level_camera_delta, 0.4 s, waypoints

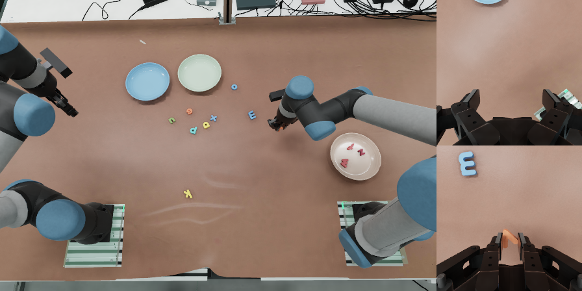R 233 965 419, 0 100 -1, 96 0 28, 21. L -486 714 388, -2 100 0, 73 2 -68, 85. Camera 1046, -2 94 33, 100 2 0

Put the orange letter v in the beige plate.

R689495436501531500479 L500500500
